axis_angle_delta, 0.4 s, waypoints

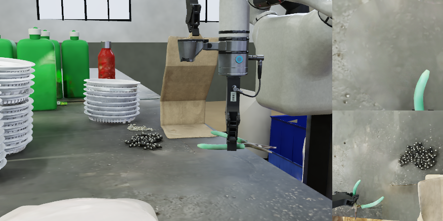R 284 -31 283, 3 41 -91, -6 -91 -41, 9. L 301 269 58, -1 0 -100, -34 -94 1, 16. Camera 590 927 253, -23 -96 -18, -97 23 0

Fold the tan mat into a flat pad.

right position: 0.4 6.9 -6.0; rotation: 0.51 -0.12 0.85 0.6; gripper: 0.0
left position: 0.0 0.0 0.0; rotation: -0.05 -0.37 0.93 0.4; gripper: 0.0
